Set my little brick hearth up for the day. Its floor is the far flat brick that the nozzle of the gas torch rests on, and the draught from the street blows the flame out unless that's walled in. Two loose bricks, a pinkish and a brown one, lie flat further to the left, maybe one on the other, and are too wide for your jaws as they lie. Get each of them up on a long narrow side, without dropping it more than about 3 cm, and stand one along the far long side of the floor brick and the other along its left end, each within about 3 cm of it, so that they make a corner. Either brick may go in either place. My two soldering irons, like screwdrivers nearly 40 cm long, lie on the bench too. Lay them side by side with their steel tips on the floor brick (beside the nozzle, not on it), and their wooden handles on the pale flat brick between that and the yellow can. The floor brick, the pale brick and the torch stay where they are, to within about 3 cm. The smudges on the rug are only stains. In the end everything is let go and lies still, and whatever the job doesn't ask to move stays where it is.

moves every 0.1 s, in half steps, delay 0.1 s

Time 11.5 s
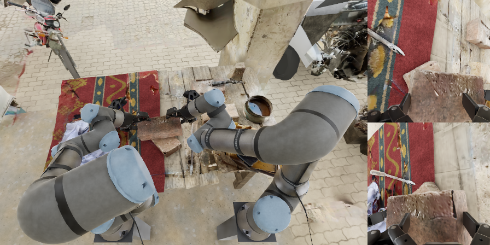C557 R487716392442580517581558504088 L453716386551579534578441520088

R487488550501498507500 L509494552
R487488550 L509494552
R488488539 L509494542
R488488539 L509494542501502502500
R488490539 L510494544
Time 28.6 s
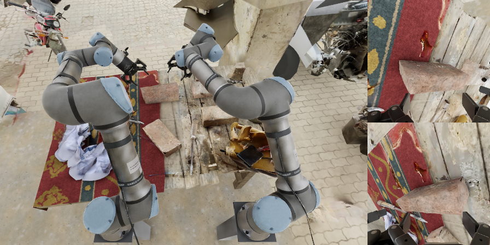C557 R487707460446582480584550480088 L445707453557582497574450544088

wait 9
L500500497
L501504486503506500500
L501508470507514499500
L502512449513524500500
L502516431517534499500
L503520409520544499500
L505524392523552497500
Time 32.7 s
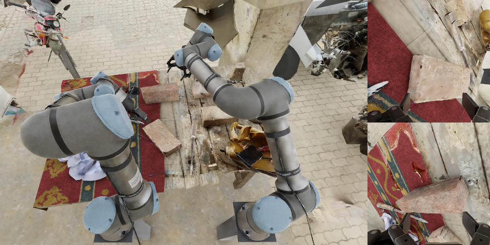C557 R486708460449584480585546475088 L452722392558578477560440447088

R470522489482540468500
R467522488481546464500
R463522486480552460500
R460522486481556458500
R460522486483562457500
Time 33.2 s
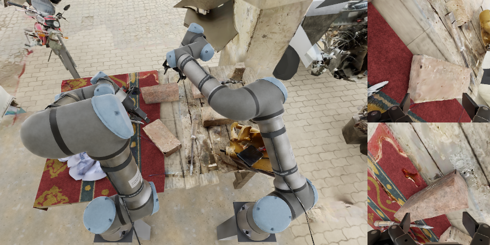C557 R481711458460590482583527452088 L452722392558578477560440447088

R459520485486566455500
R459518485489568455500
R459514485492570455500
R459512487496570457500
R460508489498570460500
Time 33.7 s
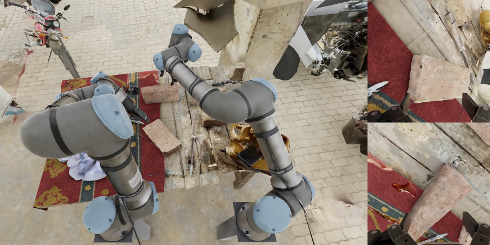C557 R475713455477596487565505424088 L452722392558578477560440447088

R460506489504568463500
R463502489506566466500
R465500490509562470500
R468498490510556474500
R471498493509550477500
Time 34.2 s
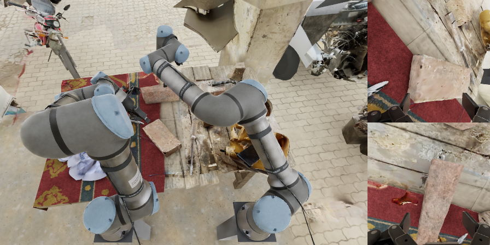C557 R470713454492599494536498407088 L452722392558578477560440447088

R475498495509544482500
R481498495509534485500
R485498497507526489500
R490500498505516493500
R494500499502510496500
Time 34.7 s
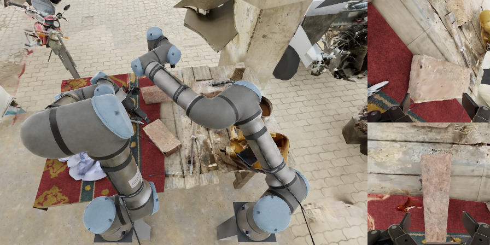C557 R467713453499600499517500402088 L452722392558578477560440447088

hold
hold
hold
hold
hold
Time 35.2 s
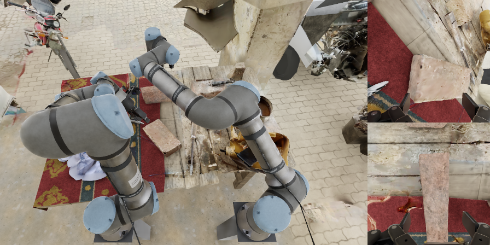C557 R466713453500600500515500401088 L452722392558578477560440447088

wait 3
R504512499
R507524499500496500500
R512534498
R514540499
R517540499500496500500
R514540499
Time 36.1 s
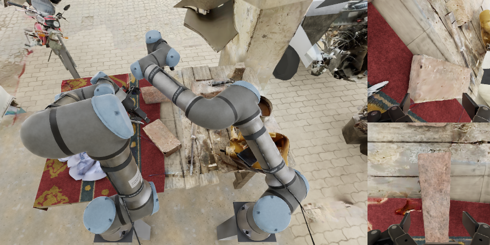C557 R467718453501600499516499401088 L452722392558578477560440447088

R513542500
R508542501
R506544501
R503546500
R503540500
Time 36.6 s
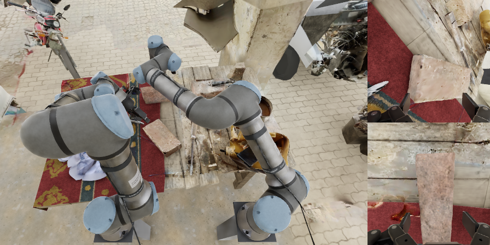C557 R469724453500600500517500402088 L452722392558578477560440447088

R503536500
R503524500500500500460
R503514500500500500460
R503508500500500500460
R502504499
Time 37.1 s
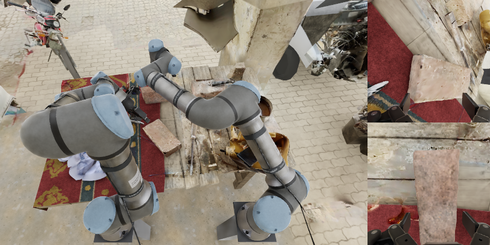C557 R469728453500600500518500402072 L452722392558579477560440447088

R502504499500500500460
R502502499500500500460
R502502499500500500460
R502502499500500500460
R502502499500500500460
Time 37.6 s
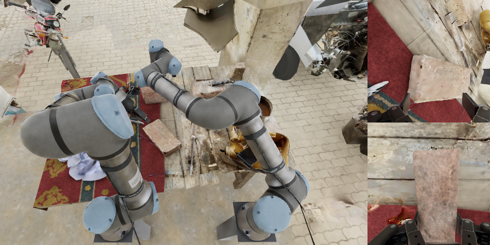C557 R469728453500600500518500402056 L452722392558579477560440447088

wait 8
R502500499
R502498499
R502494499
R502488499
R502482499
R502474499
R501466502
R498456504
R497446505
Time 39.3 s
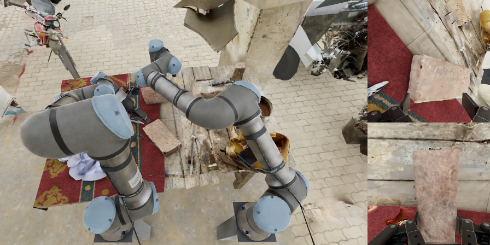C557 R469727452501600499518498402056 L452722392558579477560440447088

R497440505
R497434505
R497430505
R497428505
R497428505
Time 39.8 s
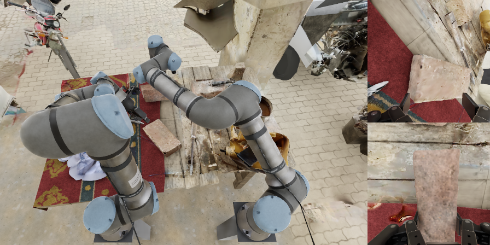C557 R469721452501600498518498402056 L452722392558579477560440447088

R497436505
R498436504
R498436504
R498434504
R498430504
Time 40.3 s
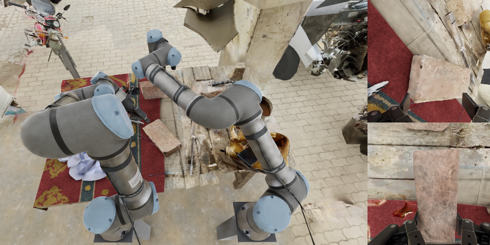C557 R469714452501600498518498402056 L452722392558578477560440447088

R498430504
R498428504
R498436504
R498448504
R498460504
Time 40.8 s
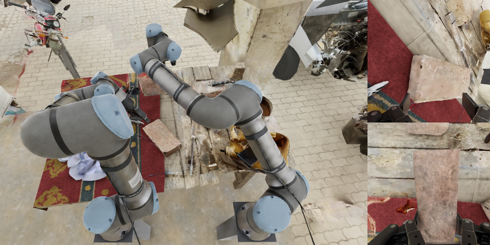C557 R469707452501600498518498402056 L452722392558578477560440447088

R498470504
R498476504
R498478504
R498480504
R500482503
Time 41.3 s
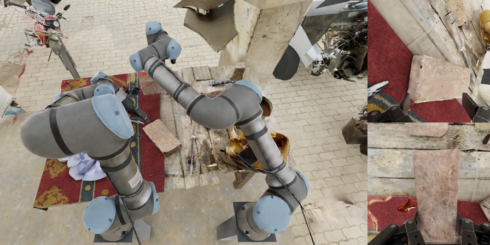C557 R469706452501600499518498402056 L452722392558578477560440447088

R500482503
R500484503
R500484503
R498484501
R497482503
R497482503
R497480503
R498480504
R533480537505500503490
R631476618511502507490
R768470712518506509490
R751476698516506507490
R705478655514506504490
R776476672518506503490
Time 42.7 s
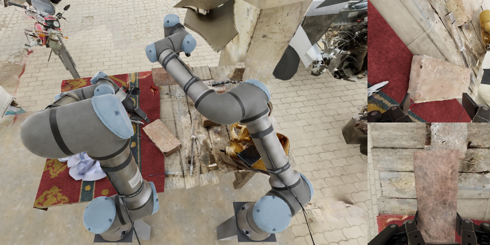C557 R495704473499600503516504401056 L452722392558578477560440447088

R500500500500500500490
R500500500
R500494503
R493494498
R485490494
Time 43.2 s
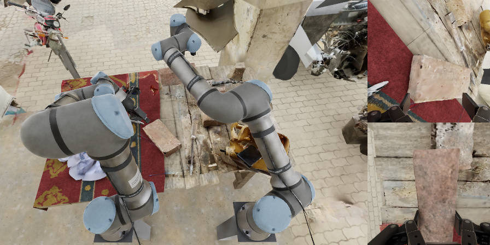C557 R494708472500600502516502401056 L452722392558578477560440447088

R475484492
R469482487
R464480485
R462482482
R462482482
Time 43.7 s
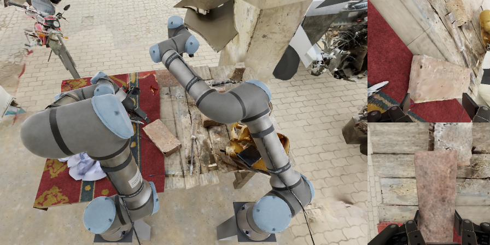C557 R491708470500600502516502401056 L452722392558578477560440447088

R462482482
R462482482
R462484482
R462484482
R470484486
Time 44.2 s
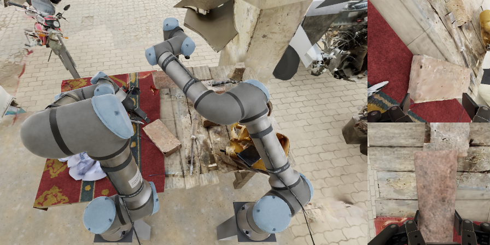C557 R485709467500600502516502401056 L452722392558578477560440447088

R478482492
R486482496
R493480501
R494480502
R497480503
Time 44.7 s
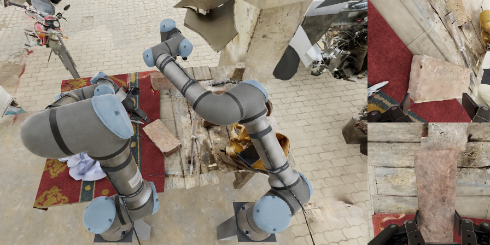C557 R483709465500600502516502401056 L452722392558578477560440447088

R497480503
R494488528507502502490
R495508582517504504490
R497528632525506505490
R502538644528506506490
R503530617524506504490
R502514578517504502490
R501500546511502501490
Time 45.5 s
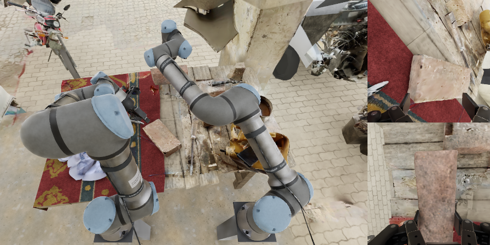C557 R483715481499599512513512402056 L452722392558578477560440447088

R500492526507502502490
R499486514
R499484508
R498484507
R498484507
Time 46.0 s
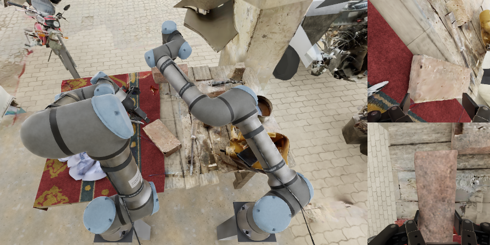C557 R483716484499599514513514402056 L452722392558578477560440447088

R499484506
R499484506
R499484506
R498484504
R498484504
R498484504
R498484504
R498482504
R571484530500500500490
R736490573493500498490
R733490569493500498490
R703490561
R795494563490500500490
R500500500500500500490
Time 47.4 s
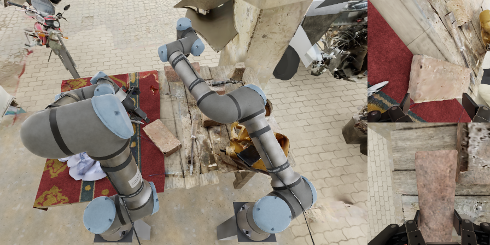C557 R501718490500599511512511401056 L452722392558578477560440447088

R500500500
R496492501
R484484500
R474478500
R465472498
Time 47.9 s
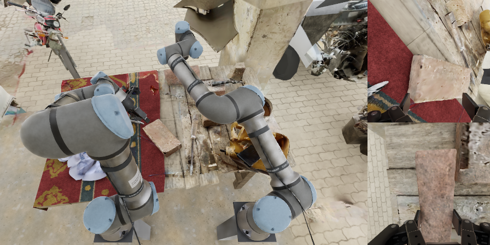C557 R500722489501600509513509401055 L452722392558578477560440447088

R456472497
R456476497
R456482494
R456484494
R456486494
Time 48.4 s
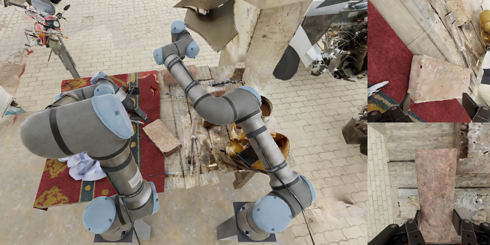C557 R494720488501599510513510401055 L452722392558578477560440447088

R458486496
R458486496
R458486496
R466484497
R476484499
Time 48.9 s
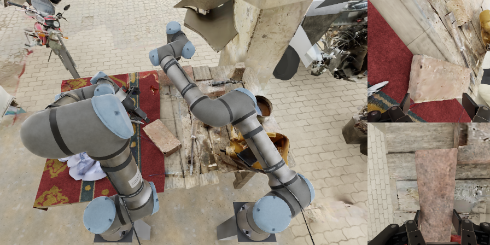C557 R488720486501599510513510401055 L452722392558578477560440447088

R486484501
R491484502
R495484504
R495484504
R497484503
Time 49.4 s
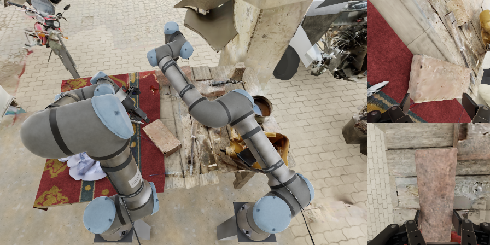C557 R487720486501599510513510401055 L452722392558578477560440447088

R497484503
R500488503503500503490
R501492504502500506490
R501490504501500507490
R504490505502500509490
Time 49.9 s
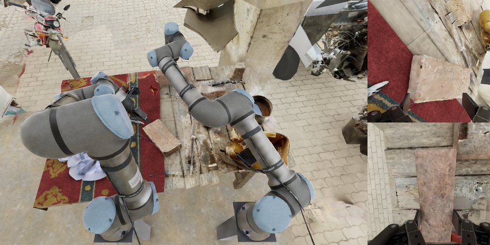C557 R487722486500600510513510401055 L452722392558578477560440447088

R504490505502500509490
R504490505502500509490
R502490506502500509490
R502492506502500506490
R502492506
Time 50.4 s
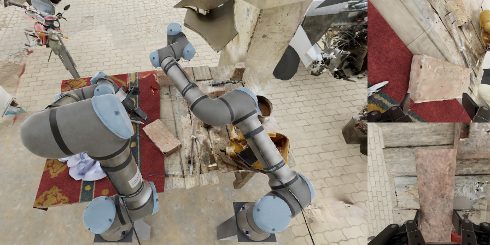C557 R488722486496599510512510401055 L452722392558578477560440447088

R504494505501500504490
R504496505
R505498503
R505498503501500504490
R507500502
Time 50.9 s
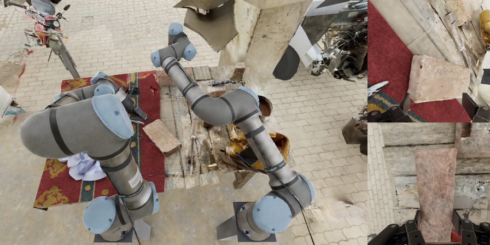C557 R487722486494599510512510401056 L452722392558578477560440447088

R508502504
R508504504
R508506504500502503490
R507508502
R508508501
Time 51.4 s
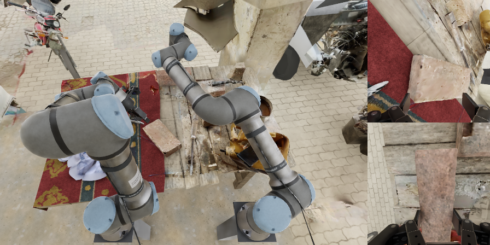C557 R487722487492599510512511401056 L452722392558578477560440447088

R508508501500502500532
R508508501500502500532
R508506501500500500532
R507506499499500498532
R504502499500500500525
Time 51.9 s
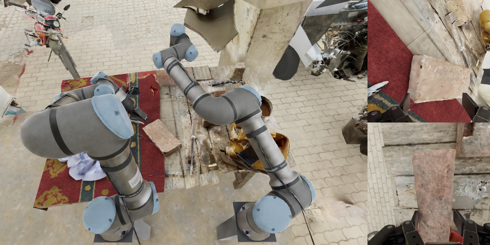C557 R488723487492599510512511401077 L452722392558578477560440447088

R500498500500500500510
hold
hold
R500496500
hold
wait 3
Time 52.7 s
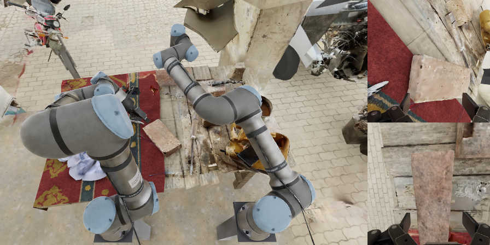C557 R489723487492599510512511401087 L452722392558578477560440447088

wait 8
R500502503496498511500
R498504504491498520500
R498506504487496531500
R498510507484496537500
R497514505483494540500
R498512507483494542500
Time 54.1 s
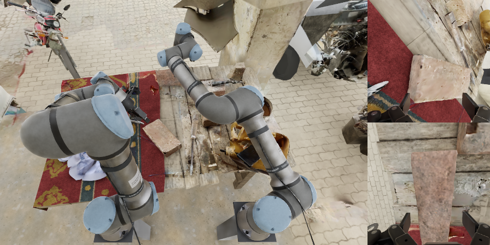C557 R488723487479598504512507401087 L452722392558578477560440447088

R498522504487496531500
R500528503491496523500
R500534503495498512500
R501538502498498507500
R500536500
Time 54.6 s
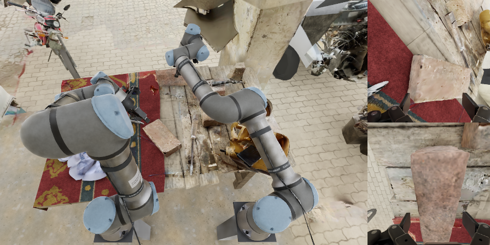C557 R488726488466594499513504401087 L452722392558578477560440447088

R502532499
R502528499
R502522499499500498460
R502514499499500498460
R500510500499500498460
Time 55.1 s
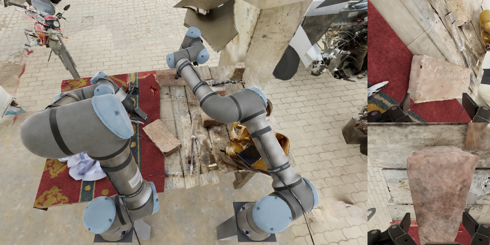C557 R488729488466594499514504401087 L452722392558578477560440447088

R500510500
R500508500500500500460
R500506500500500500460
R500504500500500500460
R500502500500500500460
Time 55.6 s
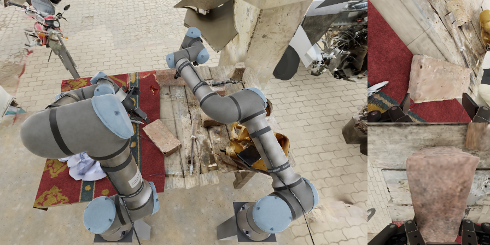C557 R488730488466594499513503401058 L452722392558578477560440447088

R500498500
R500494500
R500486500
R500480500
R500470500
R498462501
R497458503
